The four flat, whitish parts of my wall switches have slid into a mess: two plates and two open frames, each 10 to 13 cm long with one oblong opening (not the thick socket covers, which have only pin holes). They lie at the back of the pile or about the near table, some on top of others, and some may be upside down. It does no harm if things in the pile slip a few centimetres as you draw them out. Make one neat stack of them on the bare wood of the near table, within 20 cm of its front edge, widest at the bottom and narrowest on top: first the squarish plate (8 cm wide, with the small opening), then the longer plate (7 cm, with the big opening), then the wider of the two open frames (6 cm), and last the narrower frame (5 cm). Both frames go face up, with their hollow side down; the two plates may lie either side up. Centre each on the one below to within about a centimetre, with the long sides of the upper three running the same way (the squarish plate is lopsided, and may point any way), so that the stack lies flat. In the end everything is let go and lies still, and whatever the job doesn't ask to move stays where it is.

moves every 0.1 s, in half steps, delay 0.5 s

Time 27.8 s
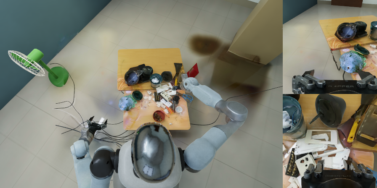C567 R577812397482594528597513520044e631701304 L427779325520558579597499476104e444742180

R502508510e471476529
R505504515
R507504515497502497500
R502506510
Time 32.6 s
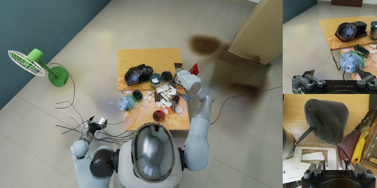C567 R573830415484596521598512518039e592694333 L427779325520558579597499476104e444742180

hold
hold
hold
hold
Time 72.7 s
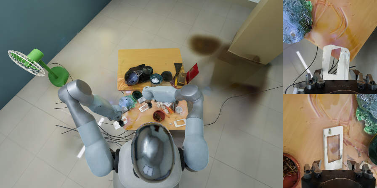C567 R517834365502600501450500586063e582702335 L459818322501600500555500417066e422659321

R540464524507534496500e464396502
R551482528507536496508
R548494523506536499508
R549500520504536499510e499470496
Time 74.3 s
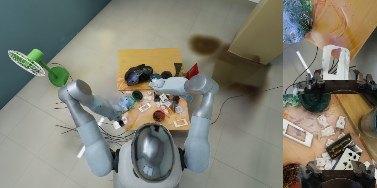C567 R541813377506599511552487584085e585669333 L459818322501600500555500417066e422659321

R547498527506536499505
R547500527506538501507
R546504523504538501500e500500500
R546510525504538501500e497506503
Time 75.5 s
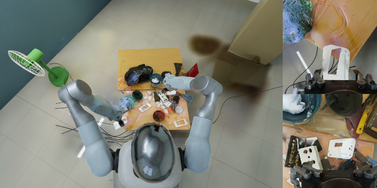C567 R568816390514598513597483519102e590672332 L459818322501600500555500417066e422659321

R509508506502510500500
R510506508502508500500e521524493
R509506506500508502500e527528492
R509508504500510502500
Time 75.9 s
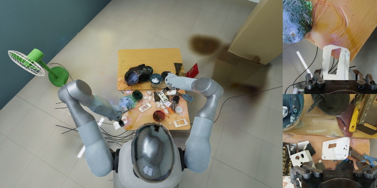C567 R572818392516598513598483508102e594676332 L459818322501600500555500417066e422659321

R508506507502510500500
R501502506
Re513512495
Re513510495
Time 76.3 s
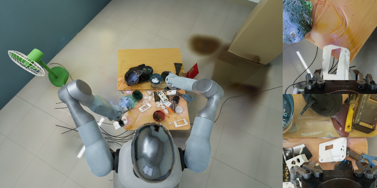C567 R574819393517598513599483501102e596679331 L459818322501600500555500417066e422659321

hold
hold
hold
hold
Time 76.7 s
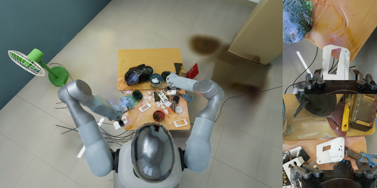C567 R575820394518598512598483497102e597682331 L459818322501600500555500417066e422659321

hold
hold
hold
hold
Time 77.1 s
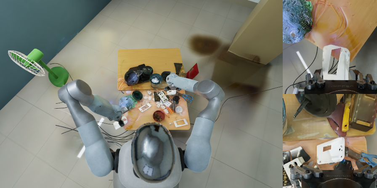C567 R575820394517598512599483496102e598683331 L459818322501600500555500417066e422659321

hold
R504514507
R503528516
R502540520
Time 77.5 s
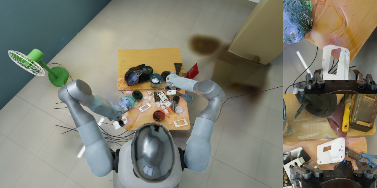C567 R575820394517598513599483496102e598684331 L459818322501600500555500417066e422659321

R502540520e491554504
R504536518e494552499
R500524510498502500500
R498518509
R493518508
R498520500
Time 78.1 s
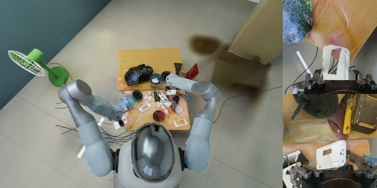C567 R576826397517598513598483497102e596688332 L459818322501600500555500417066e422659321

R498514500e503518497
R496510501e503516497
R498510500
R500512500
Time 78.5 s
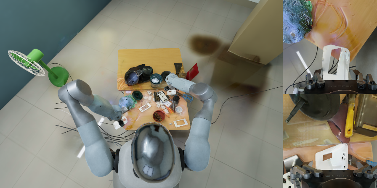C567 R576831399518598512598483496102e595695332 L459818322501600500555500417066e422659321

R498512500
R494510499
R496506501
R497502503
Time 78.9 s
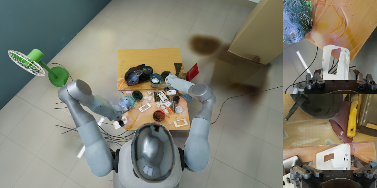C567 R576834399518598512598483496102e595698332 L459818322501600500555500417066e422659321

R496500501500500500472
R496500501500500500472
R496500501500498500480
R496500501500498500489
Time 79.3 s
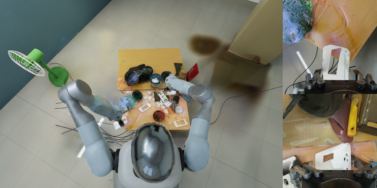C567 R577836399518598511598483496102e594700331 L459818322501600500555500417066e422659321

R496500501500500500489
R496500501500500500489
hold
hold
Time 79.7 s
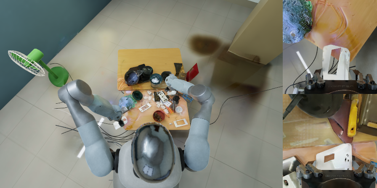C567 R577836399518598511598482496087e594700332 L459818322501600500555500417066e422659321

hold
hold
R503494497
R507488496
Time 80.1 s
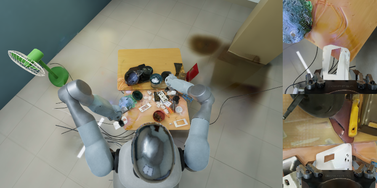C567 R576836399518598511598482496087e594700332 L459818322501600500555500417066e422659321

R516476490
R522468487
R516444486
R505424487
R490412480502498502490e554446476
R477414470503494503490e557450470
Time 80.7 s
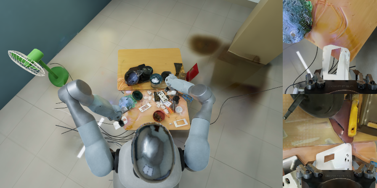C567 R576834399518598512598483496087e595698331 L459818322501600500555500417066e422659321

R454452455506490507490
R442482449508488509490
R439502435506486507490
R465500460503492503490
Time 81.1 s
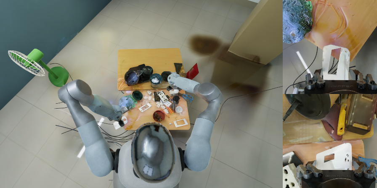C567 R580822396519597512598482496087e602690329 L459818322501600500555500417066e422659321

R465502460503490503490
R460502457507490505490
R446506440506488507490
R465504458503492505490
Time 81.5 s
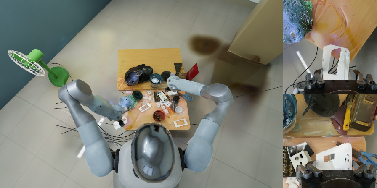C567 R571813389514597518599486501087e610683324 L459818322501600500555500417066e422659321

R466504456503490503490e516514488
R459504453507490505490e518520488
R442508437506488507490
R462504457503492505490
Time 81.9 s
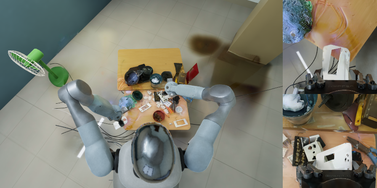C567 R563814382509597524599489507087e613683323 L459818322501600500555500417066e422659321

R465502458503492505490
R458502456507490505490
R448508437505486505490
R466506456503490503490e503520497
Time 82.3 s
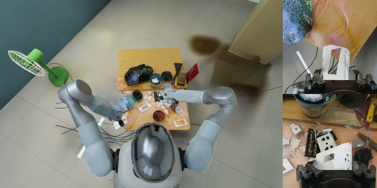C567 R555814374504595529599491514087e615685321 L459818322501600500555500417066e422659321

R467506458503492503490e505524495
R456504454507490505490
R444506438506486507490
R466504456503492503490
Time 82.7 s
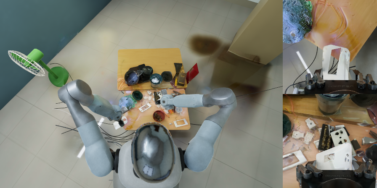C567 R546814366499594535598494520087e615687321 L459818322501600500555500417066e422659321

R469504460503492503490
R456502454507490505490
R448508437506488507490e487540505
R466506456503490503490e496530499
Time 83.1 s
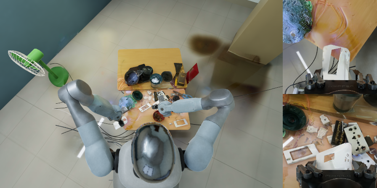C567 R538815358493592539596496527087e615691321 L459818322501600500555500417066e422659321

R469506460503492503490
R454502457507490505490
R446508438506488507490
R469506458503492503490
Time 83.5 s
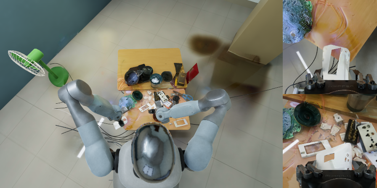C567 R529816350487589543594498533087e612695323 L459818322501600500555500417066e422659321

R474518463502494502490
R461528461505492503490e474554501
R456540446503490503490e469566498
R470550465
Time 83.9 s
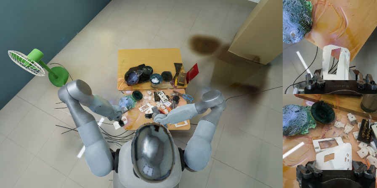C567 R520816342481587546592499540087e609701324 L459818322501600500555500417066e422659321

R484556481
R494552491
R494542491502500500490
R494532493e496532489
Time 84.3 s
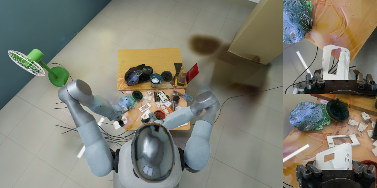C567 R512820334475584548589500546087e603709325 L459818322501600500555500417066e422659321

R501520494e504520489
R504516499
R503516503
R502518500
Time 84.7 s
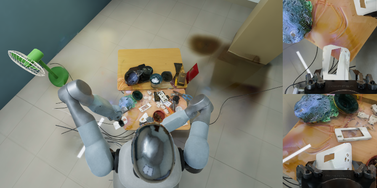C567 R508830330474584548588501547087e598718325 L459818322501600500555500417066e422659321

R500514498
R502514498
R502514498
R502514498
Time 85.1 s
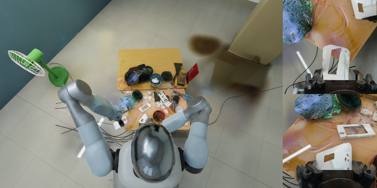C567 R507834330474583549588501547087e597722323 L459818322501600500555500417066e422659321

R502512498
R502506500500500500514
R502502498498500500514
R502500498498500500512
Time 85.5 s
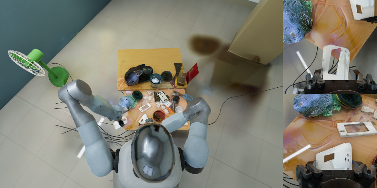C567 R507837330474583549588501547087e596724323 L459818322501600500555500417066e422659321

hold
hold
hold
hold
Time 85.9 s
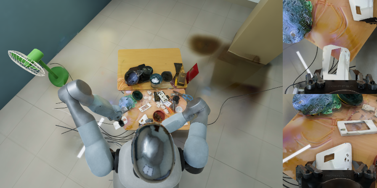C567 R507838329474583548588501547092e596725323 L459818322501600500555500417066e422659321

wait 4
R500478500 L507500503
R500456500 L513500505
R506436501500496498500 L518500506
R514430499499492496500 L520500506
R518428500499490496500e548454494 L522500508
R538450496497482495500e564448482 L524502509
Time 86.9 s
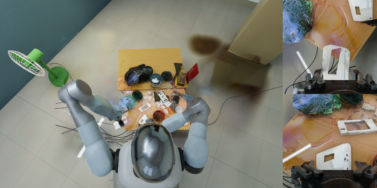C567 R508838329474584548588501547100e597724323 L459818322501600500555500417066e422659322

R558470496496474491500 L527502511500498500490
R553484499498480490500 L520502508
R553492499496480491494 L520500508
R562500493494472489494 L524500507
